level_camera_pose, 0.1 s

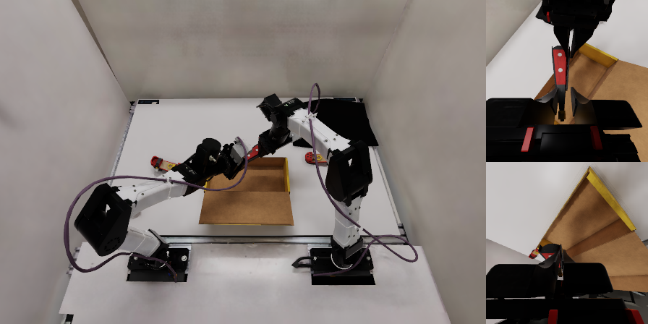R 59 792 551, -13 98 17, 52 21 -83, 3. L -27 788 511, 68 44 59, 58 18 -80, 27. Camera 946, -2 84 54, 100 2 0
R515698388487598517552521417003 L493697378568544559558518420027

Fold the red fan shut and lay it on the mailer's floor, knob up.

R515698388487598517552521417015 L493697378567544560558518421023
